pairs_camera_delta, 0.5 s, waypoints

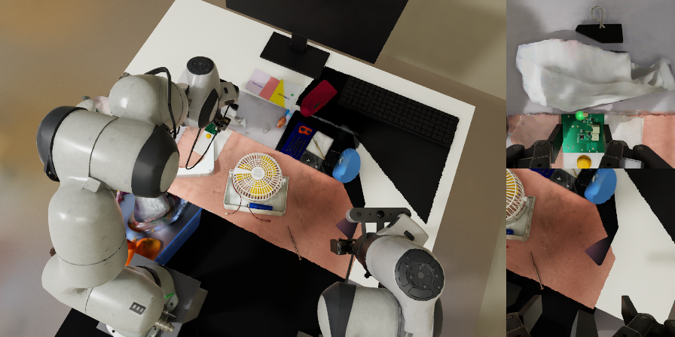R 259 181 840, 7 8 99, 100 -2 -7, 88. L -139 -148 1205, 0 33 94, 89 43 -15, 47. Camera 1102, 0 -33 -94

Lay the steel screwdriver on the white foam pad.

R: position x=-60 y=+17 z=+79 rotation rx=-6.6 ry=-3.4 rz=-5.8 | L: position x=+0 y=-4 z=-25 rotation rx=-0.3 ry=+0.0 rz=-0.2 grip=+15
